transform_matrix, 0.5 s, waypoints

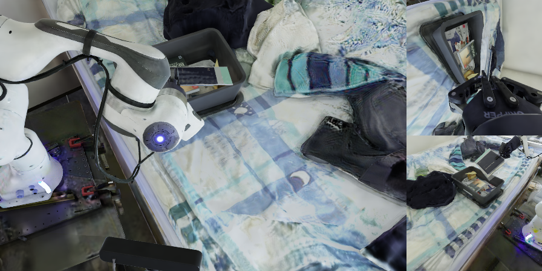R 455 -100 275, 33 74 -58, 24 53 81, 6. Camera 252 -745 1173, 20 45 -87, 92 -40 0
matrix: -0.910 0.244 0.334 0.455 0.414 0.528 0.742 -0.100 0.005 0.813 -0.582 0.275; gripper: 0.006

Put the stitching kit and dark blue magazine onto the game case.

matrix: -0.996 0.056 0.063 0.465 0.084 0.600 0.795 -0.015 0.006 0.798 -0.603 0.270; gripper: 0.000
